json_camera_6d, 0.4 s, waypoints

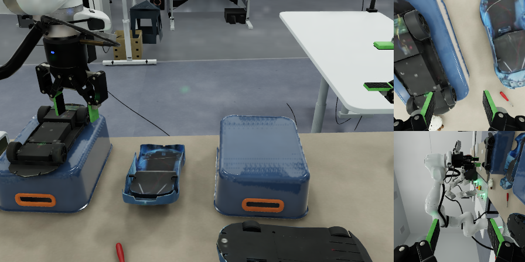R 321 -117 710, -100 1 -2, 0 86 51, 76. L -244 -33 797, -1 86 51, 94 18 -29, 76. Camera 571, 0 -86 -52
{"right": {"position": [0.321, -0.117, 0.710], "rotation": [-0.021, -0.513, 0.858, 0.005, 0.858, 0.513], "gripper": 0.076}, "left": {"position": [-0.244, -0.033, 0.797], "rotation": [0.347, -0.477, 0.808, 0.938, 0.184, -0.294], "gripper": 0.076}}

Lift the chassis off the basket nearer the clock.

{"right": {"position": [0.321, -0.117, 0.710], "rotation": [-0.020, -0.513, 0.858, 0.004, 0.858, 0.513], "gripper": 0.076}, "left": {"position": [-0.324, -0.050, 0.841], "rotation": [0.054, -0.513, 0.857, 0.999, 0.026, -0.047], "gripper": 0.076}}
